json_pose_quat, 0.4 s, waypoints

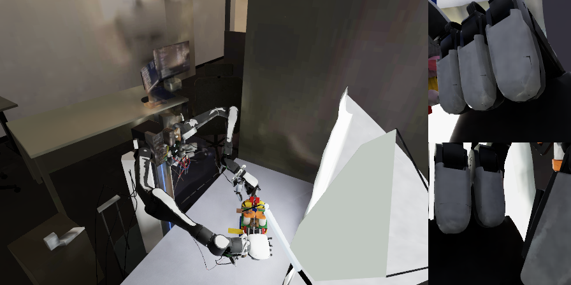R 563 -136 153, -36 78 -51, -92 -40 3, 35, tips 33 104 76, 35 44 80, 22 77 10, 38 76 -3, 52 74 -17. L 400 134 93, 29 -80 -53, 90 42 -15, 30, tips 32 -97 75, 33 -40 76, 21 -71 12, 35 -70 -1, 51 -70 -13. Camera 782 -809 1092, -45 72 -53, 85 53 0
{"right": {"position": [0.563, -0.136, 0.153], "rotation": [0.258, -0.722, 0.484, 0.422], "gripper": 0.035, "thumb": [0.033, 0.104, 0.076], "index": [0.035, 0.044, 0.080], "middle": [0.022, 0.077, 0.010], "ring": [0.038, 0.076, -0.003], "little": [0.052, 0.074, -0.017]}, "left": {"position": [0.400, 0.134, 0.093], "rotation": [0.373, 0.438, 0.756, -0.314], "gripper": 0.030, "thumb": [0.032, -0.097, 0.075], "index": [0.033, -0.040, 0.076], "middle": [0.021, -0.071, 0.012], "ring": [0.035, -0.070, -0.001], "little": [0.051, -0.070, -0.013]}}

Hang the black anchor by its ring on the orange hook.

{"right": {"position": [0.560, -0.131, 0.135], "rotation": [0.254, -0.722, 0.484, 0.424], "gripper": 0.000, "index": [0.035, 0.043, 0.080]}, "left": {"position": [0.400, 0.135, 0.093], "rotation": [0.372, 0.438, 0.756, -0.313], "gripper": 0.035, "thumb": [0.032, -0.096, 0.074], "index": [0.033, -0.041, 0.076], "ring": [0.036, -0.070, -0.001]}}
